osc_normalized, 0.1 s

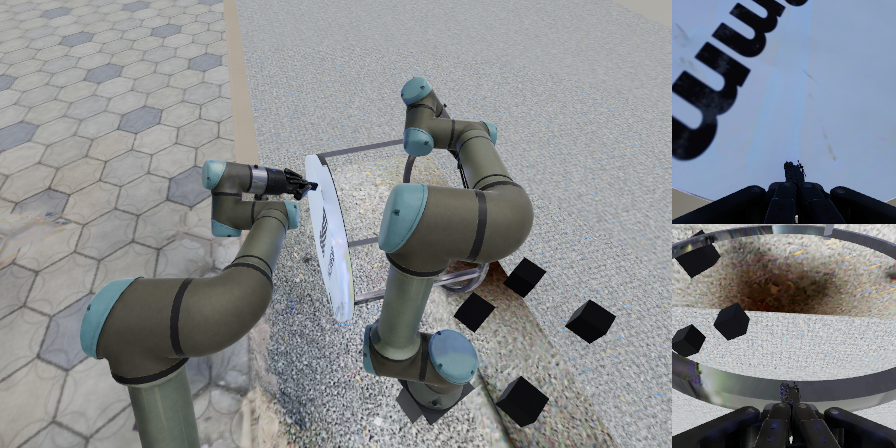R 443 -677 625, -19 -59 -79, 96 -29 -1, 1. L 594 -228 595, -11 -87 -49, 99 -11 -3, 1. Camera -69 118 1321, 53 -34 -77, -54 -84 0

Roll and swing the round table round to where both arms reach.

[-0.003, -0.005, 0.000, -0.007, -0.006, -0.005, 1.00, -0.003, -0.004, 0.005, -0.004, -0.008, 0.000, 0.99]
